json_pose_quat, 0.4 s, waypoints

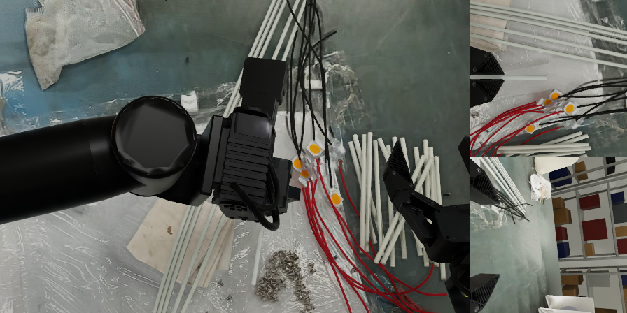R 459 -210 118, 94 14 -31, 11 -99 -10, 87. L 385 1 69, 3 -13 -99, -16 -98 12, 4. Camera 204 40 900, 29 0 -96, 0 -100 0
{"right": {"position": [0.459, -0.210, 0.118], "rotation": [0.074, -0.809, -0.014, -0.583], "gripper": 0.087}, "left": {"position": [0.385, 0.001, 0.069], "rotation": [0.062, 0.995, -0.081, 0.018], "gripper": 0.004}}

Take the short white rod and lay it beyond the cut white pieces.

{"right": {"position": [0.401, -0.118, 0.118], "rotation": [0.180, -0.832, 0.089, -0.517], "gripper": 0.048}, "left": {"position": [0.438, -0.023, 0.100], "rotation": [0.212, 0.962, -0.157, 0.075], "gripper": 0.000}}
